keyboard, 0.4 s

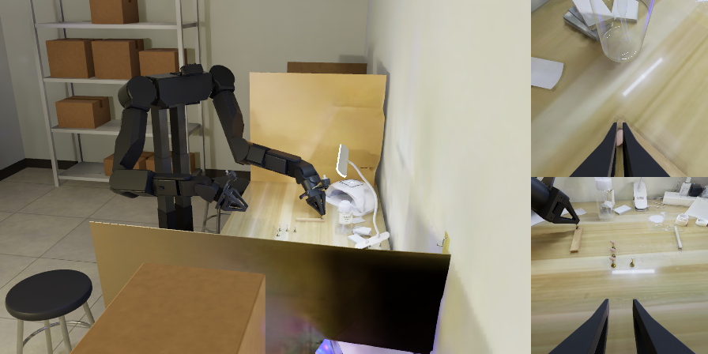R -78 707 1619, 89 42 -17, -20 1 -98, 23. L 216 760 1694, 38 77 -51, -81 1 -58, 5. Camera 797, 0 34 94, 100 0 0

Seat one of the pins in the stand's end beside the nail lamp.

L> d1 x5
